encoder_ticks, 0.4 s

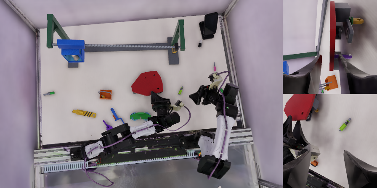R joints -25 60 50 -50 -44 -12, 239 -288 183, 62 49 -62, 19 -85 -48, 61. L joints -74 125 74 9 -66 39, 277 -82 85, 96 -5 -29, -29 -18 -94, 28. Camera 40 21 1391, 19 -3 -98, -10 -99 1
1767,2726,2619,1482,1545,1912,61,1203,3476,2893,2153,1302,2492,28

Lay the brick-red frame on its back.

1767,2726,2619,1482,1546,1912,60,1227,3490,2884,2209,1332,2535,28
